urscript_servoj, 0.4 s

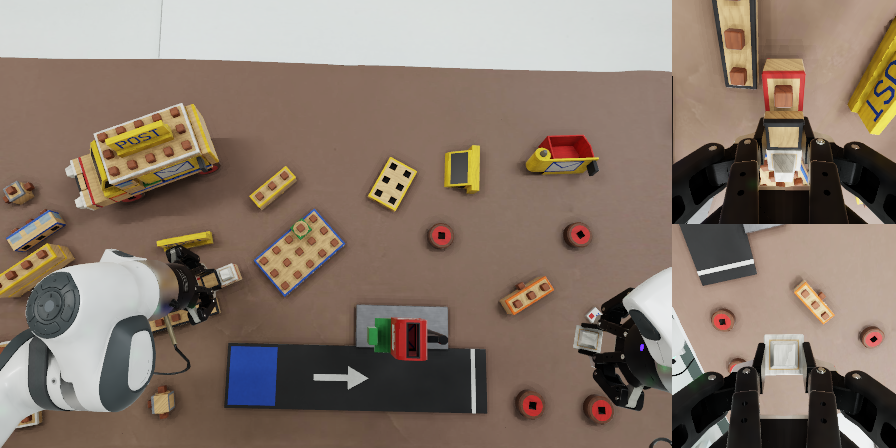R joints 3 -31 4 -132 2 102 -69, 386 -344 291, 0 -1 -100, 97 -23 0, 31. L joints -5 -3 -18 -143 -24 149 -111, 469 223 63, 10 -24 -96, 93 37 0, 31. Camera 450 10 878, 15 -2 -99, 0 -100 2
servoj([0.0513, -0.5420, 0.0768, -2.3113, 0.0365, 1.7815, -1.2071]) # right
rq_move(164) # right
servoj([-0.0837, -0.0579, -0.3108, -2.5026, -0.4232, 2.5974, -1.9448]) # left
rq_move(163) # left

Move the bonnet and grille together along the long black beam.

rq_move(254) # right
servoj([-0.0915, 0.0077, -0.3210, -2.4871, -0.4046, 2.6513, -1.9716]) # left
rq_move(254) # left
